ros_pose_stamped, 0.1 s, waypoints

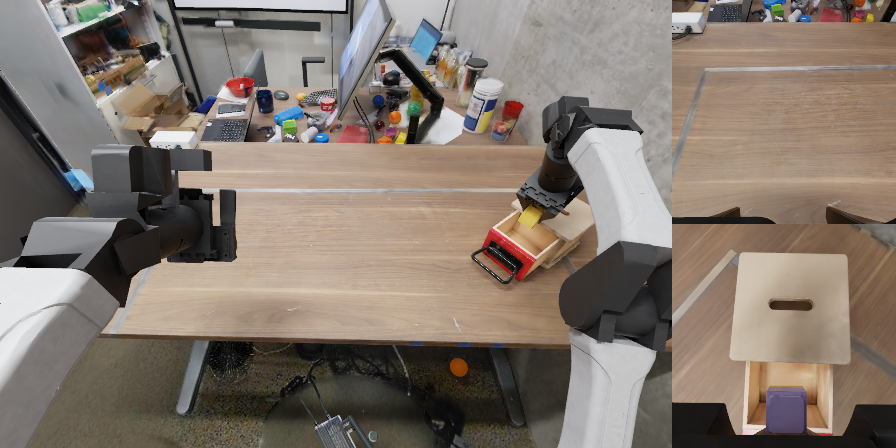R 496 -370 169, 32 -40 -86, -80 -60 -3, 28. L 340 247 246, 78 0 -63, -1 -100 -1, 74. Camera 17 39 642, 69 1 -73, 1 -100 0
right_pose: {position: {x: 0.4962, y: -0.3702, z: 0.1691}, orientation: {x: 0.861, y: -0.435, z: 0.242, w: 0.108}}
right_gripper: {position: 0.0283}
left_pose: {position: {x: 0.3405, y: 0.2469, z: 0.2465}, orientation: {x: -0.903, y: 0.007, z: -0.429, w: 0.002}}
left_gripper: {position: 0.0736}

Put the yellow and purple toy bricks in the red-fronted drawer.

right_pose: {position: {x: 0.5013, y: -0.3790, z: 0.1503}, orientation: {x: 0.854, y: -0.450, z: 0.237, w: 0.113}}
right_gripper: {position: 0.0000}
left_pose: {position: {x: 0.3404, y: 0.2469, z: 0.2463}, orientation: {x: -0.903, y: 0.007, z: -0.429, w: 0.002}}
